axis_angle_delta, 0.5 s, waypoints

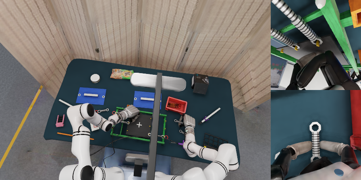R 409 -290 5, 10 33 -94, 96 -28 0, 13, tips 14 97 113, 4 114 148, -8 77 94, -25 82 78, -43 75 77. L 373 43 60, -45 -42 -79, 80 -58 -14, 0, tips 13 98 104, 43 105 136, 34 76 79, 51 74 70, 61 80 51. Camera 14 26 1205, 46 3 -89, 10 -99 2

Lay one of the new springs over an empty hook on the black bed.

right position: -0.1 -0.1 1.7; rotation: -0.56 0.83 0.04 0.3; gripper: 0.0; thumb: 0.0 0.0 0.0
left position: 0.0 0.0 0.0; rotation: -0.52 0.76 0.38 0.1; gripper: 0.0; thumb: 0.0 0.0 0.0; index: 0.0 -0.1 0.0
